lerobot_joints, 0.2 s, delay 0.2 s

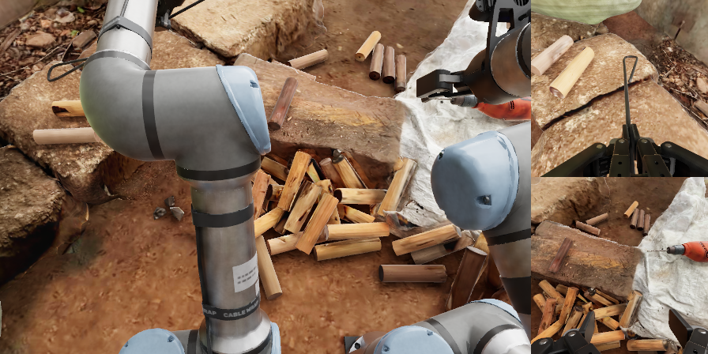R joints -73 -54 -111 -78 82 16, 377 -271 422, 47 0 -88, -1 -100 -1, 87. L joints -85 -131 -55 -91 133 -110, 736 319 249, -14 68 -72, 94 32 12, 7. Camera -35 36 903, 48 -1 -88, -1 -100 1
{"right_j1.pos": -72.8, "right_j2.pos": -54.5, "right_j3.pos": -111.3, "right_j4.pos": -77.6, "right_j5.pos": 82.2, "right_j6.pos": 16.1, "right_grip.pos": 100, "left_j1.pos": -85.4, "left_j2.pos": -130.5, "left_j3.pos": -55.4, "left_j4.pos": -90.7, "left_j5.pos": 133.2, "left_j6.pos": -110.5, "left_grip.pos": 8}

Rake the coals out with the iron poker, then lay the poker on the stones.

{"right_j1.pos": -72.8, "right_j2.pos": -54.5, "right_j3.pos": -111.3, "right_j4.pos": -77.6, "right_j5.pos": 82.2, "right_j6.pos": 16.1, "right_grip.pos": 100, "left_j1.pos": -86.4, "left_j2.pos": -134.4, "left_j3.pos": -60.4, "left_j4.pos": -82.7, "left_j5.pos": 133.3, "left_j6.pos": -111.6, "left_grip.pos": 0}
